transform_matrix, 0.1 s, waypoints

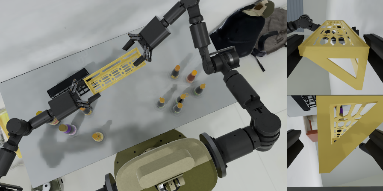R 489 -60 360, -23 85 -47, -97 -16 18, 76. L 433 124 336, 16 -99 2, 98 16 -14, 69. Camera 121 34 1503, 17 -7 -98, -39 -92 0
right matrix: -0.083 -0.971 -0.226 0.489 -0.501 -0.155 0.852 -0.060 -0.862 0.184 -0.473 0.360; gripper: 0.076
left matrix: -0.133 0.978 0.161 0.433 -0.038 0.157 -0.987 0.124 -0.990 -0.137 0.016 0.336; gripper: 0.069

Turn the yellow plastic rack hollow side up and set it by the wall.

right matrix: -0.070 -0.971 -0.230 0.497 -0.580 -0.148 0.801 -0.054 -0.812 0.189 -0.553 0.355; gripper: 0.078
left matrix: -0.142 0.977 0.160 0.433 -0.037 0.157 -0.987 0.124 -0.989 -0.146 0.014 0.336; gripper: 0.051
